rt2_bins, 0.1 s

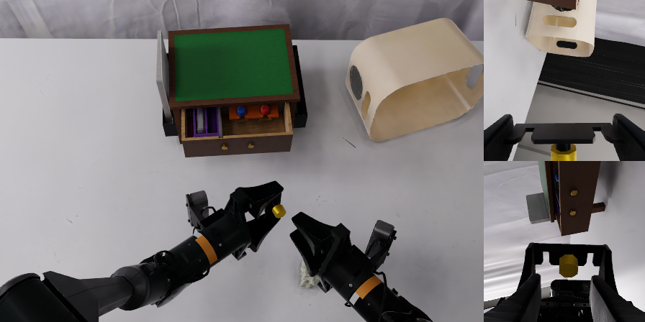R 273 -82 173, 75 63 -18, -24 1 -97, 37. L 322 -35 158, 62 -77 -17, 25 -1 97, 74. Camera -9 8 972, 45 1 -89, 2 -100 0

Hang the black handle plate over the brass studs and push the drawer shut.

0 128 128 128 128 128 128 158 128 128 128 128 128 128 170
